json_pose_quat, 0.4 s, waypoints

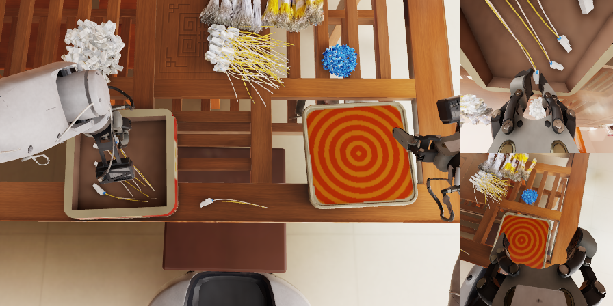R 455 -343 176, 78 22 -58, 27 -96 1, 121. L 447 271 47, 0 0 -100, -21 98 0, 9. Camera 234 16 878, 21 0 -98, 2 -100 0
{"right": {"position": [0.455, -0.343, 0.176], "rotation": [0.060, -0.881, -0.122, -0.453], "gripper": 0.121}, "left": {"position": [0.447, 0.271, 0.047], "rotation": [0.002, -0.104, 0.995, 0.000], "gripper": 0.009}}

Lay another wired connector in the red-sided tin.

{"left": {"position": [0.445, 0.269, 0.022], "rotation": [-0.001, -0.104, 0.995, 0.001], "gripper": 0.021}}
